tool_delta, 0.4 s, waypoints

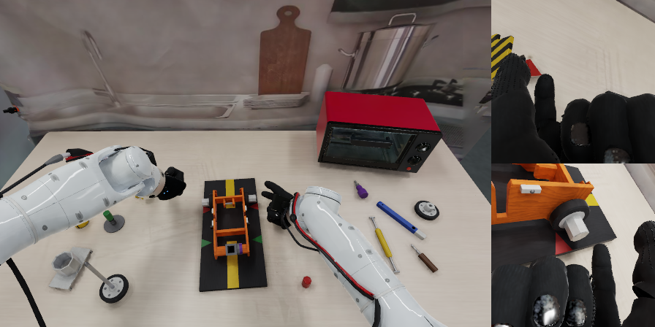R 48 626 476, -50 -11 86, 14 -99 -4, 31, tips -9 -133 194, -1 -177 190, -4 -127 90, 6 -125 86, 10 -127 69. L -272 608 503, -59 39 70, 69 70 19, 14, tips -18 147 187, -16 163 177, -11 134 94, -1 132 79, 10 126 67. Camera 699, -1 73 68, 100 2 0

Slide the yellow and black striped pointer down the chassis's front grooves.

R500500500500500500503t500500500i500500500 L458503548507504508503t501501500i500499500
